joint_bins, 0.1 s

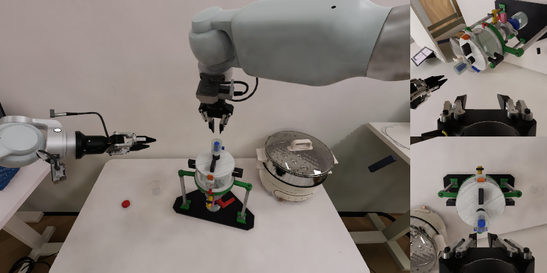R joints 70 79 -95 74 25 26 -74, 573 -35 456, 26 -6 -96, 25 97 1, 20. L joints -59 -15 98 -104 43 -33 -11, 532 172 440, 48 -78 -40, 33 58 -74, 57. Camera 100 -9 833, 76 2 -65, 2 -100 -1

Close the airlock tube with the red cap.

128 128 127 128 128 128 128 57 131 128 130 130 116 128 132 164
